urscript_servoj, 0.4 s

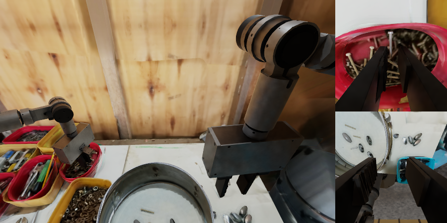R joints 43 61 14 -95 108 103 90, 450 -136 300, 1 1 -100, 12 -99 -1, 41. L joints -11 41 -11 -76 -86 83 55, 698 364 69, 0 0 -100, -97 26 0, 15. Base. Camera 253 2 638, 82 1 -57, 0 -100 -1
servoj([0.7554, 1.0720, 0.2419, -1.6647, 1.8905, 1.7907, 1.5627]) # right
rq_move(111) # right
servoj([-0.1833, 0.7074, -0.1965, -1.3285, -1.5000, 1.4444, 0.9557]) # left
rq_move(202) # left
set_base([0.000, 0.000, 0.0000])

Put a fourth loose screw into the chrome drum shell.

servoj([-0.1797, 0.7363, -0.1884, -1.3227, -1.4922, 1.4296, 0.9287]) # left
set_base([0.000, 0.000, 0.0003])
